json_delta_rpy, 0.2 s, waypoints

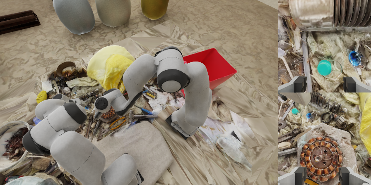R 419 154 208, 32 3 -95, 36 -93 9, 45. L 610 375 74, 0 3 -100, -11 -99 -3, 49. Camera 35 117 1051, 35 -27 -90, -61 -79 0

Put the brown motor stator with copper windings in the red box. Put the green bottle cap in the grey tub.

{"right": {"position": {"x": 1.4, "y": 3.1, "z": -5.6}, "rotation": {"roll": 0.2, "pitch": 0.2, "yaw": -0.7}}, "left": {"position": {"x": 0.0, "y": 0.3, "z": 0.0}, "rotation": {"roll": -0.1, "pitch": 0.1, "yaw": 0.0}, "grip": 0.66}}
